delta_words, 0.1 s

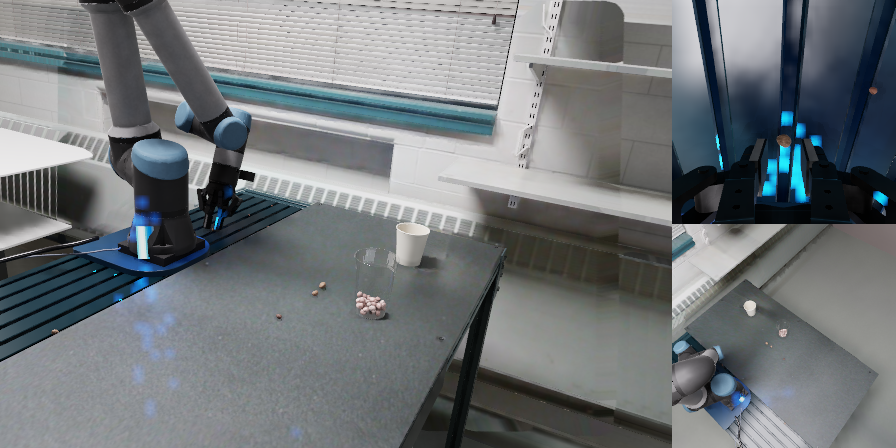R -279 510 1295, -15 93 -32, 91 0 -40, 23. Camera 532, 3 35 94, 100 -9 0

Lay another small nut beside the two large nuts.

R near 1 tipaway 0 close 23
